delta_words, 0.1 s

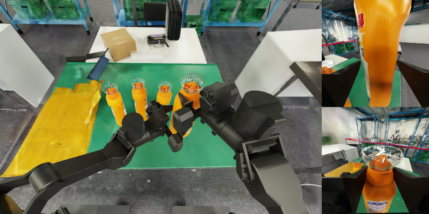R 91 312 267, -48 19 86, 87 -3 49, 50. L 89 436 260, 88 3 48, 48 -1 -88, 86. Camera 762, 3 82 57, 100 -3 0

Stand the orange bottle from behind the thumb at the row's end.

R close 41 L right 0 close 2
